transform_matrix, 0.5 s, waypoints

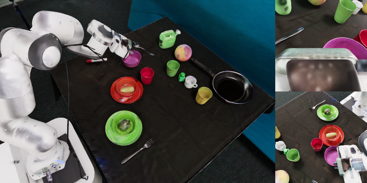R 646 227 98, 60 -53 -60, -49 -84 24, 5. Camera 230 -435 860, 31 44 -84, 82 -57 0
matrix: 0.631 -0.495 0.598 0.646 -0.154 -0.835 -0.528 0.227 0.761 0.241 -0.603 0.098; gripper: 0.005

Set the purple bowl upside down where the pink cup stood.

matrix: 0.923 -0.306 0.232 0.546 -0.233 -0.926 -0.297 0.236 0.306 0.220 -0.926 0.104; gripper: 0.000
